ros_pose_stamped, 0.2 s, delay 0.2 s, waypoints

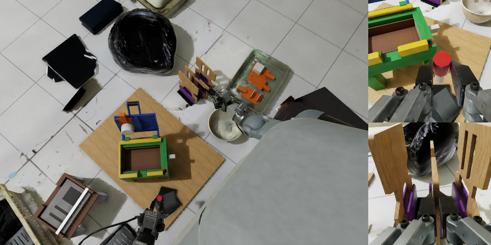R 394 -418 113, 96 -10 -24, -11 -99 0, 6. L 202 96 258, 38 -72 -58, -88 -47 0, 19. Camera 123 51 1200, 21 -23 -95, -75 -67 0
right_pose: {position: {x: 0.3943, y: -0.4177, z: 0.1128}, orientation: {x: 0.787, y: -0.041, z: 0.615, w: 0.034}}
right_gripper: {position: 0.0058}
left_pose: {position: {x: 0.2021, y: 0.0957, z: 0.2578}, orientation: {x: 0.762, y: -0.456, z: 0.394, w: 0.238}}
left_gripper: {position: 0.0190}

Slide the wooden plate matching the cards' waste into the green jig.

right_pose: {position: {x: 0.3943, y: -0.4177, z: 0.1428}, orientation: {x: 0.787, y: -0.041, z: 0.615, w: 0.034}}
right_gripper: {position: 0.0000}
left_pose: {position: {x: 0.2025, y: 0.0965, z: 0.2572}, orientation: {x: 0.761, y: -0.455, z: 0.398, w: 0.236}}
left_gripper: {position: 0.0000}
